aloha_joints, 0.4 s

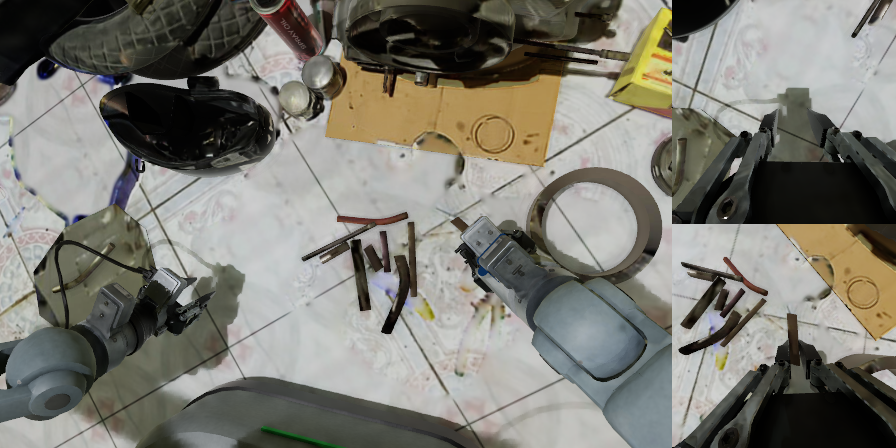R joints -28 34 -61 94 48 -22 0, 338 -172 61, 26 36 -90, 81 -58 0, 14. L joints 47 -19 58 -112 -70 15 -32, 188 268 69, 27 -11 -96, -42 -91 -2, 41. Camera 334 -150 864, 0 24 -97, 14 -96 -24
[0.814, -0.335, 1.019, -1.947, -1.226, 0.256, -0.562, 0.40, -0.492, 0.601, -1.060, 1.635, 0.835, -0.376, -0.002, 0.14]

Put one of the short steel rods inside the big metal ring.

[0.810, -0.531, 0.977, -1.979, -1.392, 0.335, -0.821, 0.40, -0.474, 0.482, -1.036, 1.659, 0.867, -0.339, -0.053, 0.00]
